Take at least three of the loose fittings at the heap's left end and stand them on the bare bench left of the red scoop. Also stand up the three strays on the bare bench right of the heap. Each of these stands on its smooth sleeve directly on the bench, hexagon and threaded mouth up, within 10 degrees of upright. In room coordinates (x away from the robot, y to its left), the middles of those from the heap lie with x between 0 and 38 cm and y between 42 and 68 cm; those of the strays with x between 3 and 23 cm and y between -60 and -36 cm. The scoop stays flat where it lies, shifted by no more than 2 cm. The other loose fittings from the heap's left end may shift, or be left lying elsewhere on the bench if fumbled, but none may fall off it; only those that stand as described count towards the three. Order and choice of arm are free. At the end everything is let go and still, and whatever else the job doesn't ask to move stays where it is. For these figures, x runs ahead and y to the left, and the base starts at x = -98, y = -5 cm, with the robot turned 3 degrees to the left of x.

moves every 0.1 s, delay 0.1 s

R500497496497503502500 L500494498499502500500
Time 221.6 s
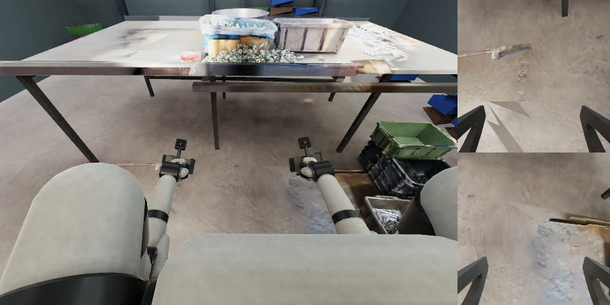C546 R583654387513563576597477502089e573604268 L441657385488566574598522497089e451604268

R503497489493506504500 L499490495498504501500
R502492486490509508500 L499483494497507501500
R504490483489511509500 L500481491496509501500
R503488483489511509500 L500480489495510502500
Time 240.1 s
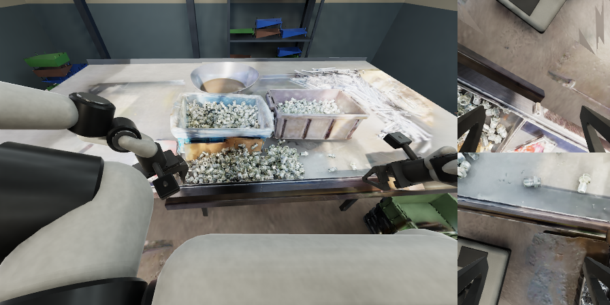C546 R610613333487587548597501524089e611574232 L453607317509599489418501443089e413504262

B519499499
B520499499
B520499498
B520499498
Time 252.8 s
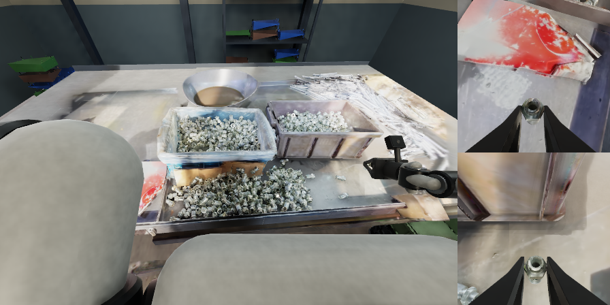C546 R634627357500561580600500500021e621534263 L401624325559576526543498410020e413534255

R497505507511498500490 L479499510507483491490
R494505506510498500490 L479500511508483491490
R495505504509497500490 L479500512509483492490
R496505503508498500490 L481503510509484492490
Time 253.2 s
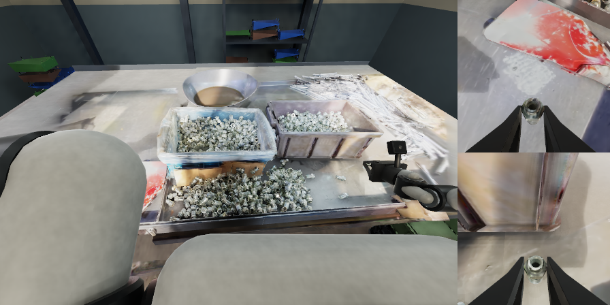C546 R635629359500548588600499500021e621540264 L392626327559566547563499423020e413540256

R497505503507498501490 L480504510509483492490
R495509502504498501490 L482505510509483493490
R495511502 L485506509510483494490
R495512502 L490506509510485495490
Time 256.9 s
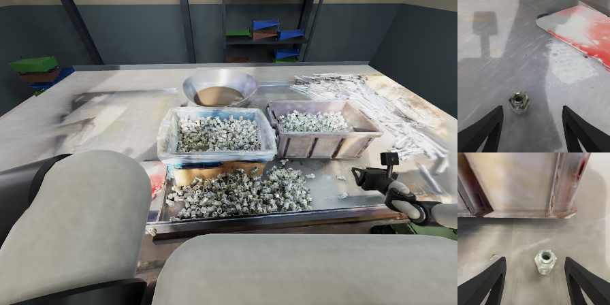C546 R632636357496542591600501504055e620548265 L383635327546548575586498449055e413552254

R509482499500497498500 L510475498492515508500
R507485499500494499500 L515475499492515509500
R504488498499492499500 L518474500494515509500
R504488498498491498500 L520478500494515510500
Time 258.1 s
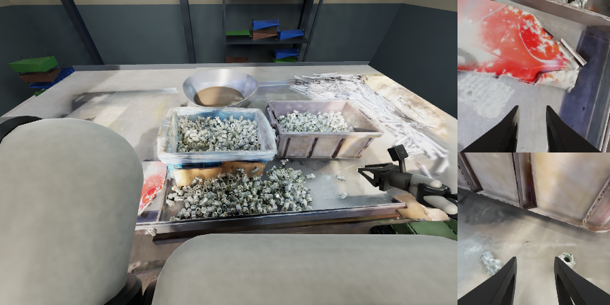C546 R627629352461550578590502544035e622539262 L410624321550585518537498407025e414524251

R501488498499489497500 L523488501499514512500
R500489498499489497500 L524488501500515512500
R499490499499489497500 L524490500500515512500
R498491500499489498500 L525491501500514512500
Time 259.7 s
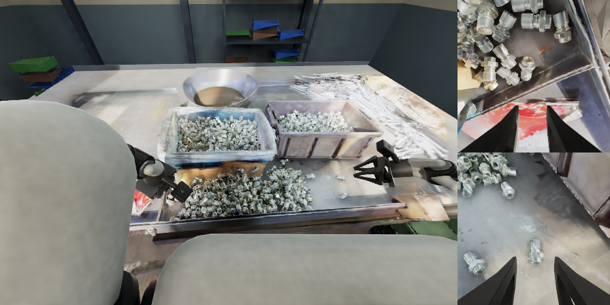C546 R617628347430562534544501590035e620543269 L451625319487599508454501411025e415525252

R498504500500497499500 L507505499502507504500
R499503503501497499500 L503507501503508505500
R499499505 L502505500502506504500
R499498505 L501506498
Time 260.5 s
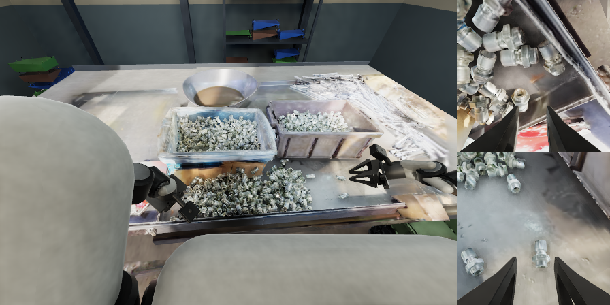C546 R615633346428563529539502592035e619548271 L454634315480597511443498418025e415531256

R501497506 L497502505
R502497505 L496501504
R502495504 L497499503
R503494505 L497497504
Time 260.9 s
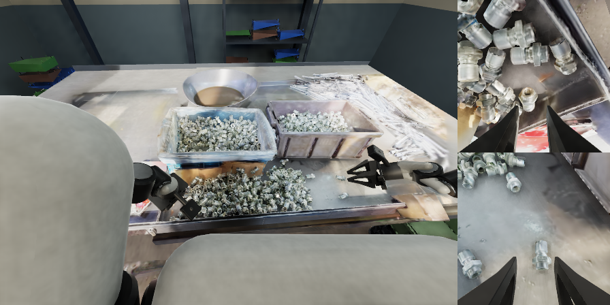C546 R614635347428563528538502592035e619549271 L455634317481597512444499417025e416532257

R503493505 L497497504
R503493505 L496497504
R503493505 L496496503
R503494503 L497496503
R503496502 L499497502
R502497502 L500498502
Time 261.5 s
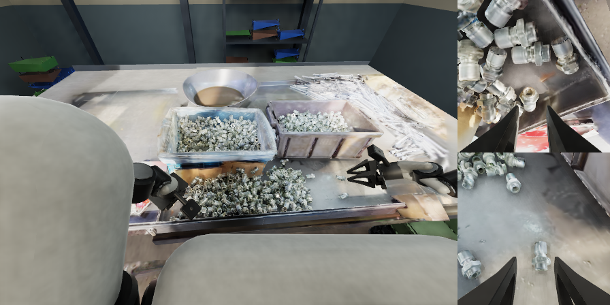C546 R614634347428563529538502592035e619549271 L455635317480597513444499417025e416532257

R501497502 L499498501
R501498501 L499498500
hold
hold
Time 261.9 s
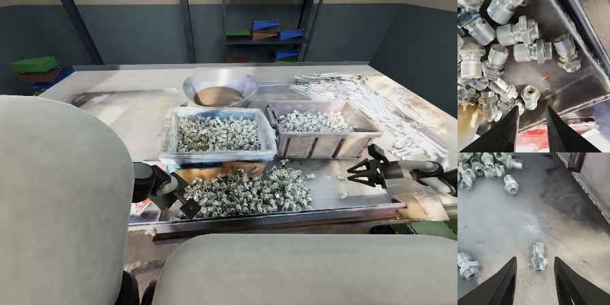C546 R614634348428563529539501592035e619549271 L455634318480597513444500417025e416532257

hold
R500502501 L499502502500499500500
R501505503500499500500 L497505503500498500500
R501505502 L496505503
R493508500 L499506500
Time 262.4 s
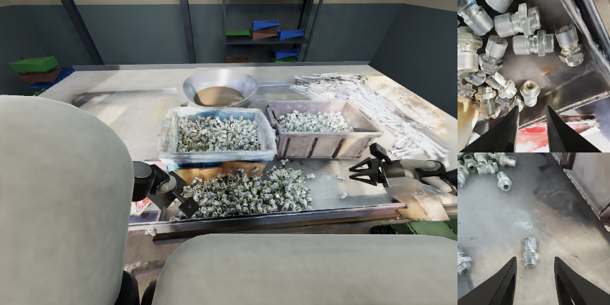C546 R617633349430563532540499592035e618549272 L453635319479597513445500416025e416532257

R491510497498498501500 L501508499
R491510498 L501509499
R494509499 L501509499
R496506499 L500505500
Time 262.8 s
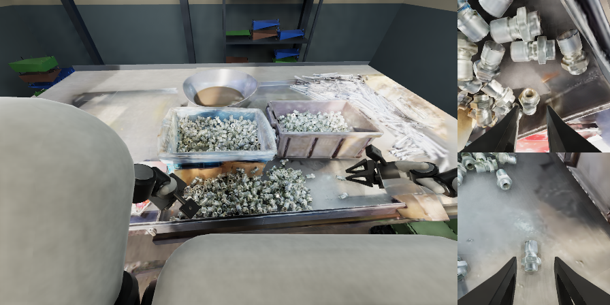C546 R615636349429563531539500592035e617552273 L453638319480597512446499416025e416534258

R494506499 L500505500
R494507499 L500506501
R494507499 L500506500e503500505
R495506498 L500505500e503499505
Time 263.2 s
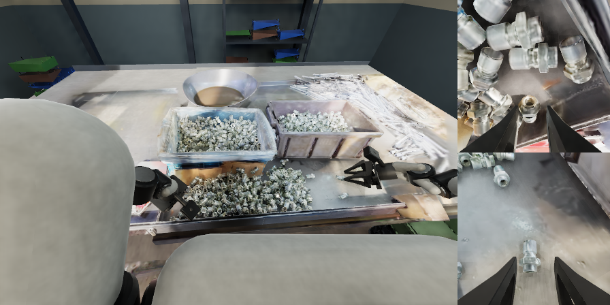C546 R614638350429563530539500592035e617553274 L453640319480597512446500416025e416536259

R495505499 L501503500
R496504500 L501503500
R495505499 L500503499
R496503499500499500465 L500503498500499500475
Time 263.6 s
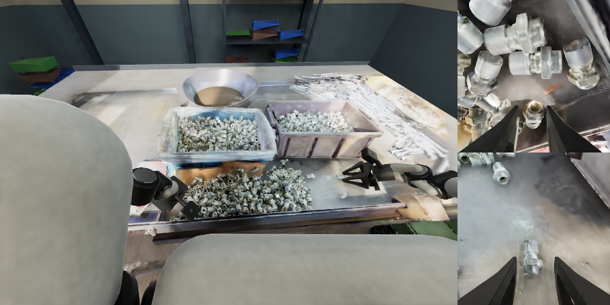C546 R614640350429563530539500592035e616555274 L453641319480597513445500416025e417536260

R497502498500499500465 L501501498500499500474
R497501499499499501478 L501501498500500500480
R498501499499499501480 L501501498499500500480
R497501499499499500480 L501501498499500500480
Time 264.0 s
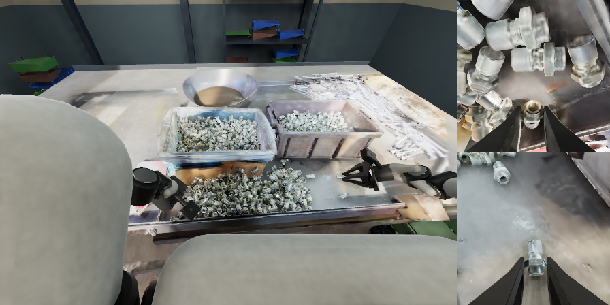C546 R613640350429563530539500592021e616555274 L452641320479597514446500416020e417536261

R497501498499499500480 L501501498
R499501498 L500500498
R499501498
hold
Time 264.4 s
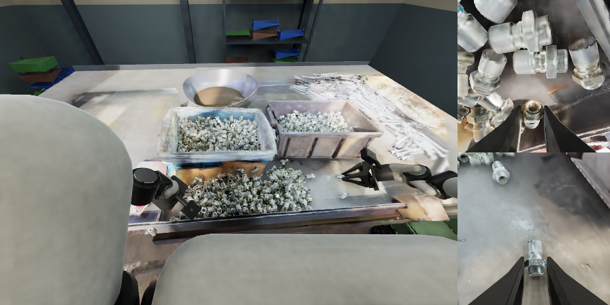C546 R613640350429563530539500592021e616555275 L453641320480597514446500416020e417536261

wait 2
R499496499 L500495499
R499492499 L500490499
R501490500499500499490 L500479498
R506488503499502496490 L500469501
R507488504499503493490 L496470504500496498490
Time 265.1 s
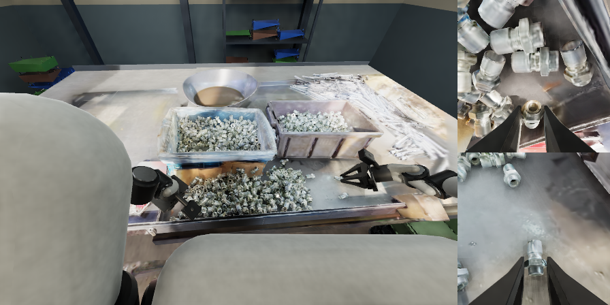C546 R611640348428564526536502593021e617553274 L454638318480597512446499416020e416534259

R507487506499502492490 L494476503499491495490
R508486505498502490490 L489477505498486493490
R508487505497502488490 L486475505497484492490
R508486504497502487490 L480474508499483491490
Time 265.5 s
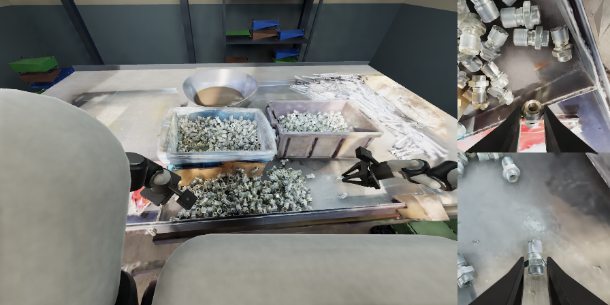C546 R612639347436574523538503593021e618546272 L451630317486599504460498409020e416527256

R509484505497503487490 L476475507499483491490
R510484504497502487490 L470476506499482491490
R510485504497502487490 L471476507500483491490
R509485503497502487490 L471478508501483491490
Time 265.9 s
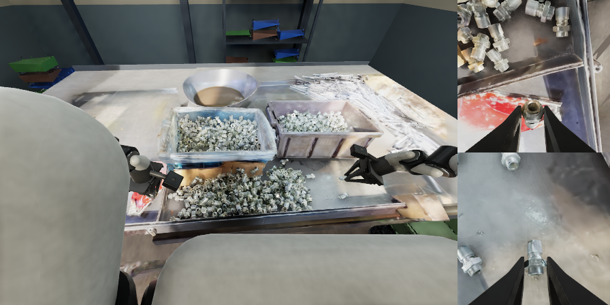C546 R613636346451585518539503592021e618537271 L443623317501600497483497402020e416520250

R508486502497502487490 L470479508502482491490
R510486502497502487490 L470480508502482490490
R510486502497502487490 L469481509503482490490
R510487502497502487490 L468482510504483491490
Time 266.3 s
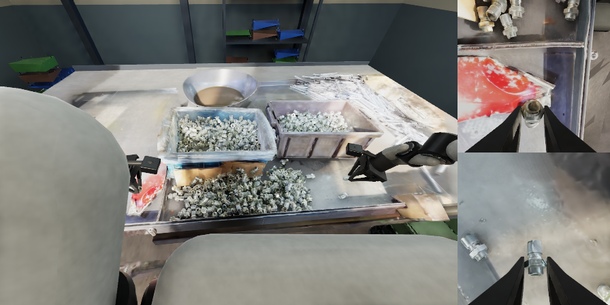C546 R616634344467594512541503591021e617531270 L432617318516599498508497400020e417515246

R508487502497502488490 L469484509504483491490
R507488502496502488490 L469485510504482491490
R504489503496501488490 L468487510505482491490
R502490503496500488490 L468489510506483491490
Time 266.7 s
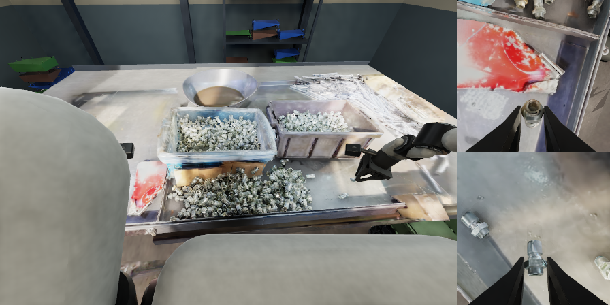C546 R620632342484599505544502590021e616527270 L421612321529596508532498405020e417513244

R503490501496501488490 L468490511506483492490
R504490500496501488490 L468492512506482492490
R504491500495501489490 L469493513507482492490
R504492500495501489490 L469495512508483492490
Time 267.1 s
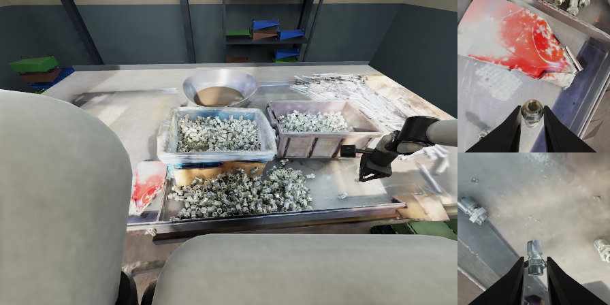C546 R622630341502600498545501589021e614525272 L408611324537590522555498417020e417514244

R503492500495501489490 L469496513508483493490
R503493499494501489490 L469498514508483494490
R503494499494501489490e495503509 L471499515509483494490
R503496499495501489490e495504510 L472500516510483494490
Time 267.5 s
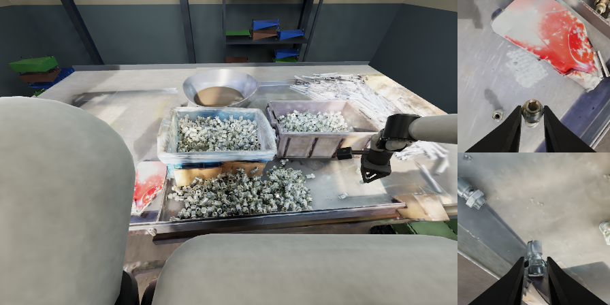C546 R625629339521597489546500589021e611525277 L394611328538582542576498435020e416517246

R503498498495501489490 L471502515510482494490
R502501496493501489490 L472504515510483495490
R502499500494501489490 L473505515510483495490
R501498502495501490490 L472506515511483496490
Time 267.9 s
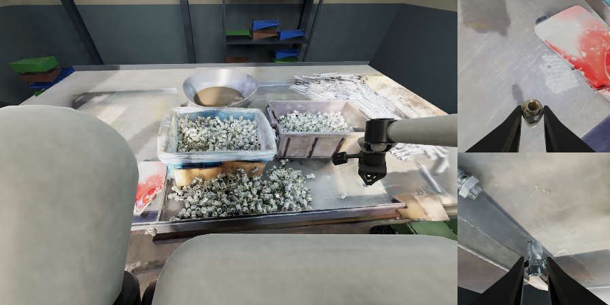C546 R626630337534592481547501588021e609527281 L384613331532574559588499453020e415522249

R500499503496501491490 L472507516511483497490
R500501503497501493490 L473508516511482497490
R499503503497501495490 L475509516512482498490
R500507501498502497490 L475510516512483499490
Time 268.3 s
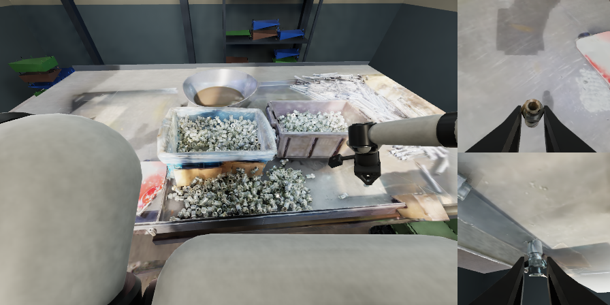C546 R627631337544587476547500588021e604530286 L373618336519564575597499477020e414530253

R499510500 L475511515511483499490
R500509500 L476512515512483499490
R500505503 L477514515512483500490
R501502505 L480516512511482501490
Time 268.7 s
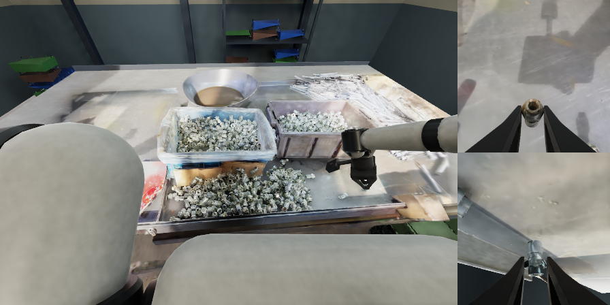C546 R626635336545585473549502587021e603534288 L363623341500551586600500500020e414540256

R501501505 L484515511511482501490
R501501505 L489513509510485501490
R501500505 L492511507509487501490
R501498505 L495512504506493501490
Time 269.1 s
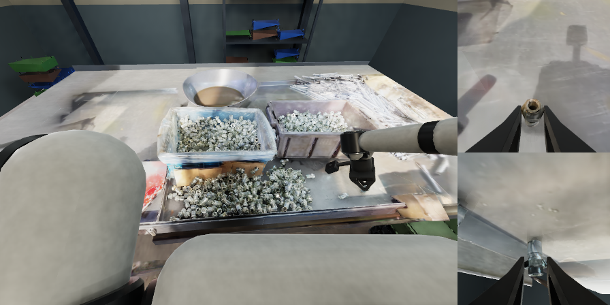C546 R626637336545585473549502587021e603535288 L357631344479540589597500523020e415552260

R500498505 L498511503503497501490
R501497505 L498508502
R501497505 L499504503
R501497506 L498501504
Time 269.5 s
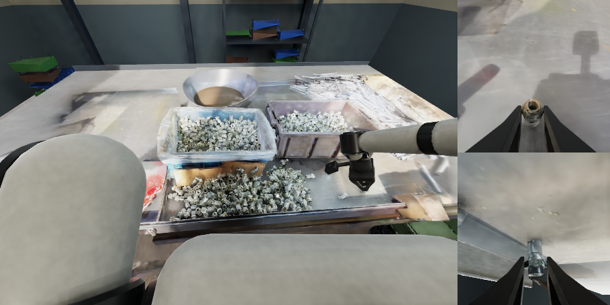C546 R626638336545585473549502587021e602536289 L356637344474537589596500528020e417559262

R501498505 L500502503
R500499504 L500502503
L500502503
L500502502
